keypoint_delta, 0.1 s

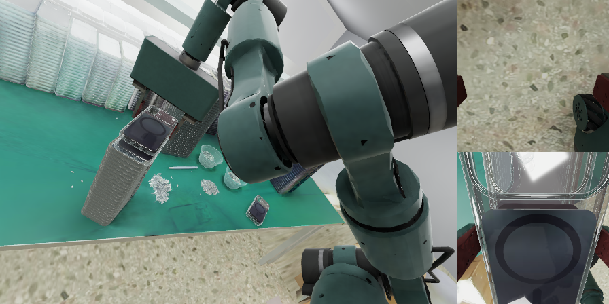R -11 255 407, -1 100 0, 99 1 -11, 75. L -225 890 -385, -19 97 13, 62 1 79, 86. Base. Head -60 52. Camera 550, 31 47 83, 83 -56 0

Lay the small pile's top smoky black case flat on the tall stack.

R500501500539501495460500504 L500500500 E501500
